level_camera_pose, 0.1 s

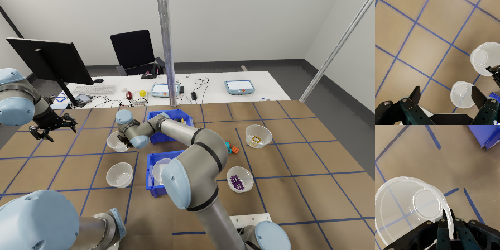R -378 795 553, -26 96 13, 86 29 -43, 7. L -568 552 438, -2 100 4, 82 0 58, 90. Camera 901, 0 74 68, 100 0 0
R406699388474596513586529457007 L358638359498600504582500558090

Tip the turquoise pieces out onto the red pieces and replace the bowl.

R406705388474596513586529457007
